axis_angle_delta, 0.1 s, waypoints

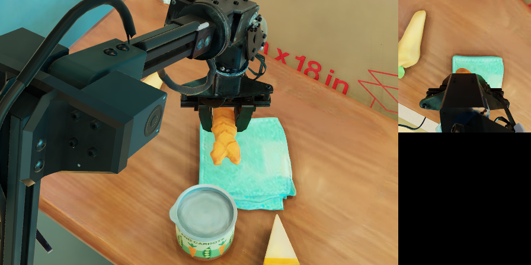R 354 52 52, -4 1 -100, 63 -78 -3, 25. Camera 23 -163 606, 45 34 -83, 60 -80 0

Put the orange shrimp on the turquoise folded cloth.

position: 0.3 0.6 -0.3; rotation: -0.25 -0.96 0.12 1.4; gripper: 0.0
